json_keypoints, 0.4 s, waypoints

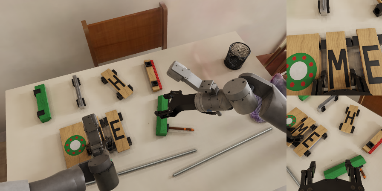R 436 -158 179, 50 55 -67, 71 -71 -6, 66. L 446 80 24, 66 2 -75, 2 -100 0, 54. Camera 121 20 811, 50 -18 -85, -33 -94 0
{"right": {"points": [376.0, -224.7, 258.7, 405.8, -128.0, 181.1, 466.4, -188.8, 176.3]}, "left": {"points": [367.1, 78.2, 114.4, 447.4, 43.0, 24.5, 445.6, 117.2, 24.4]}}

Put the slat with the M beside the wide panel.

{"right": {"points": [375.9, -224.8, 258.5, 405.8, -128.2, 180.9, 466.4, -188.9, 176.2]}, "left": {"points": [351.4, 77.5, 149.3, 432.2, 42.0, 59.8, 430.3, 116.3, 59.5]}}
